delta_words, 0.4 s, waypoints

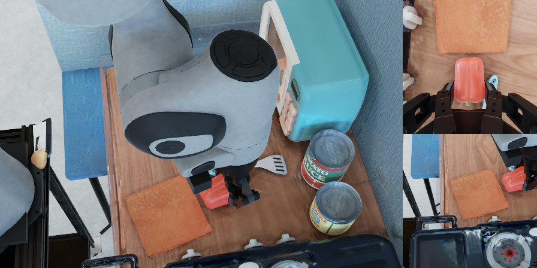R 43 757 333, 0 100 0, -41 0 91, 41. Camera 790, 0 87 49, 100 0 0

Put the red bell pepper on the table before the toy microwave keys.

R right 3 up 44 away 26 tipaway 0 close 40
